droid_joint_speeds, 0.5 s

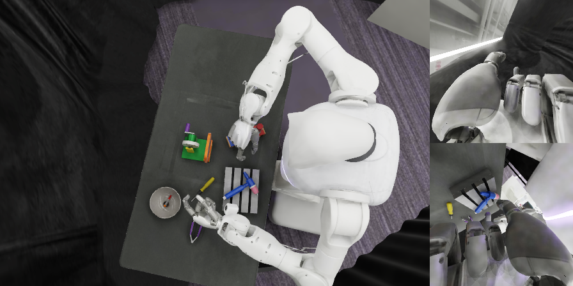R joints 96 -50 -22 118 -82 2 0, 289 15 165, -30 41 -86, -80 -60 -1, 29, tips -51 -69 199, -49 -107 196, -28 -72 101, -7 -73 95, 13 -82 86. L joints 7 -50 71 103 -11 -2 10, 476 218 239, 46 -74 49, 77 7 -63, 37, tips -50 67 196, -48 114 196, -26 75 101, -7 77 96, 12 80 85. Camera 393 244 1402, 3 -20 -98, -99 -14 0

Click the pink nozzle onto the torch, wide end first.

done
